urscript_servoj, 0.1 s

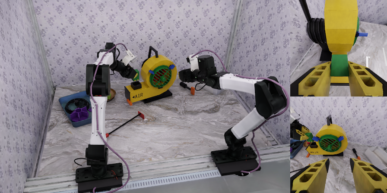R joints 24 66 46 0 6 2, 367 -162 263, 90 28 -33, 30 -95 1, 46. L joints -13 124 115 -48 46 47, 491 84 208, 23 -78 -59, -95 -30 2, 30. Camera -735 226 941, 80 -13 -58, -16 -99 0
servoj([0.4115, 1.1465, 0.8005, 0.0068, 0.1004, 0.0289]) # right
rq_move(129) # right
servoj([-0.2248, 2.1685, 2.0075, -0.8360, 0.8073, 0.8131]) # left
rq_move(173) # left

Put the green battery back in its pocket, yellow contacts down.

rq_move(126) # right
servoj([-0.2343, 2.1640, 1.9839, -0.8074, 0.7843, 0.8137]) # left
rq_move(255) # left
